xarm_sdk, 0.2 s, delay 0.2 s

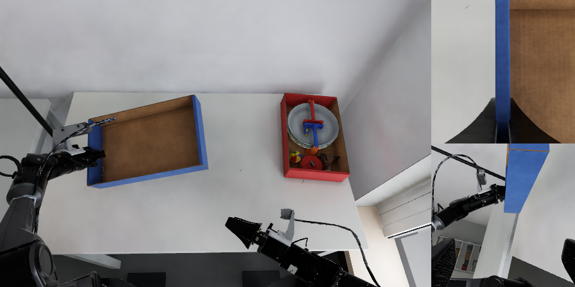R 141 -65 206, 49 87 -9, 23 -23 -95, 93. L 353 332 120, 58 -19 -79, 8 -95 29, 9. Camera -3 1 850, 48 -3 -87, 1 -100 3
right.set_servo_cartesian([141.0, -64.7, 205.5, -95.7, -18.2, -27.8])
right.set_gripper_position(842)
left.set_servo_cartesian([352.8, 332.5, 119.9, 160.0, -32.6, 16.2])
left.set_gripper_position(78)

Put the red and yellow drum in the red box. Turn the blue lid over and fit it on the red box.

right.set_servo_cartesian([141.9, -54.9, 216.0, -92.7, -18.6, -27.5])
right.set_gripper_position(847)
left.set_servo_cartesian([346.3, 304.6, 117.7, 157.8, -35.1, -1.5])
left.set_gripper_position(0)
